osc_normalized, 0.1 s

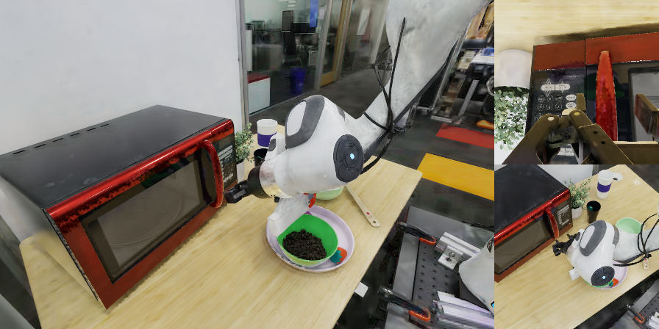R 592 193 162, 77 -14 -63, 17 98 -1, 53. Camera 273 581 554, 50 -69 -53, -81 -58 0

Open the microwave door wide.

[0.000, 0.000, 0.000, 0.000, 0.000, 0.000, -0.21]
